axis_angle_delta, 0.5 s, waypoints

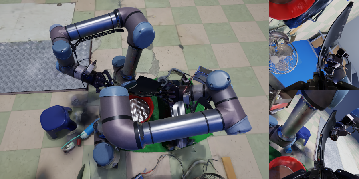R 262 -32 444, -90 9 -42, -23 73 64, 4. L 46 -20 455, 95 -30 -9, 31 81 49, 7. Camera 179 -367 1136, -4 45 -89, 100 9 0

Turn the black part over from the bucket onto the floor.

right position: 2.2 -0.9 -7.3; rotation: 1.00 -0.01 -0.05 37.1; gripper: 0.0
left position: 2.3 -1.2 -6.6; rotation: 1.00 0.00 -0.04 36.9; gripper: 0.0
